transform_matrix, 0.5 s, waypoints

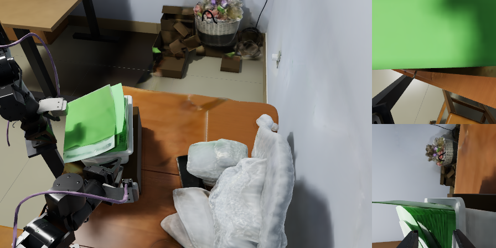R 206 -156 244, 76 62 -21, -8 -23 -97, 23. L 76 87 211, 37 -12 -92, -28 -96 1, 89. Camera 166 -622 877, 31 60 -74, 89 -46 0
right matrix: 0.648 -0.077 0.758 0.206 -0.751 -0.231 0.618 -0.156 0.128 -0.970 -0.208 0.244; gripper: 0.023
left matrix: 0.888 -0.280 0.365 0.076 -0.254 -0.960 -0.119 0.087 0.384 0.012 -0.923 0.211; gripper: 0.089

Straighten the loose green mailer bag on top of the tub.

right matrix: 0.646 -0.080 0.759 0.206 -0.751 -0.243 0.614 -0.156 0.136 -0.967 -0.217 0.244; gripper: 0.024
left matrix: 0.872 -0.269 0.409 0.086 -0.257 -0.963 -0.085 0.089 0.417 -0.031 -0.908 0.202; gripper: 0.090
